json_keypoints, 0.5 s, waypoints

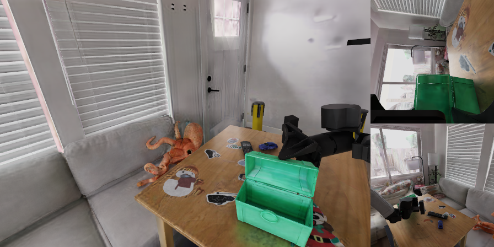R 461 151 105, 57 82 -10, 2 -13 -99, 63. Camera 355 521 358, 71 -61 -36, -67 -74 -8
{"arm": {"points": [393.3, 53.2, 116.6, 460.5, 156.8, 146.0, 462.4, 145.9, 64.2]}}

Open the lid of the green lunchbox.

{"arm": {"points": [398.6, 36.8, 122.2, 465.2, 141.3, 157.7, 467.4, 129.2, 64.5]}}
